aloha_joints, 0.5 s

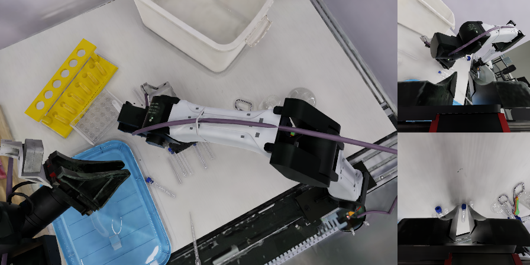R joints 46 129 99 -64 17 46, 287 -43 17, 16 -24 -96, -1 -97 24, 22. L joints -4 75 34 31 72 -33, 265 116 218, 24 -97 -5, -71 -21 67, 33. Camera 156 9 757, 18 -10 -98, -47 -88 1
[-0.076, 1.306, 0.597, 0.545, 1.253, -0.581, 0.41, 0.795, 2.258, 1.731, -1.120, 0.289, 0.794, 0.27]

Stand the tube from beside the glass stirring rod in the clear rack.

[-0.065, 1.321, 0.606, 0.566, 1.263, -0.603, 0.42, 0.796, 2.256, 1.735, -1.126, 0.297, 0.802, 0.00]
